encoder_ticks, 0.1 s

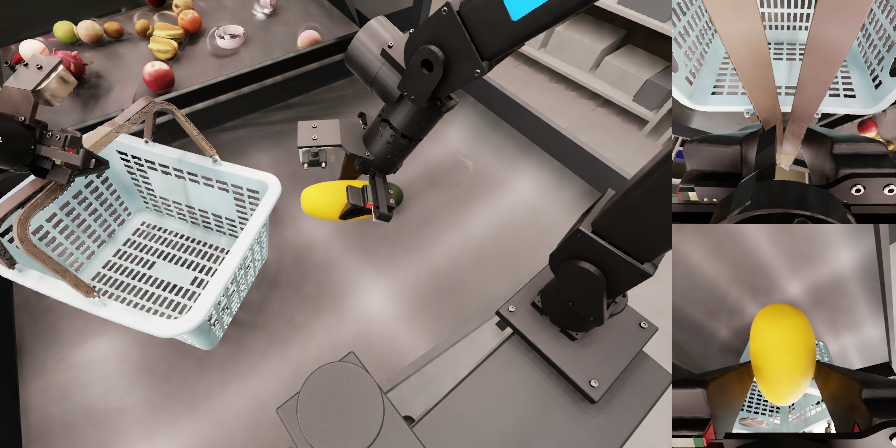R joints 7 88 38 -21 -21 -45, 274 -154 309, 24 37 -90, -83 56 1, 54. L joints -9 125 100 -39 27 43, 496 100 358, 29 -50 -82, 84 55 -4, 27. Camera 30 44 704, 45 -34 -82, -60 -80 0
2127,3045,2476,1807,1813,1538,54,1947,3472,3181,1601,2350,2532,27

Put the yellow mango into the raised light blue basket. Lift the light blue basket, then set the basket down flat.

2252,3055,2587,1779,1905,1776,14,1954,3479,3214,1623,2360,2507,0
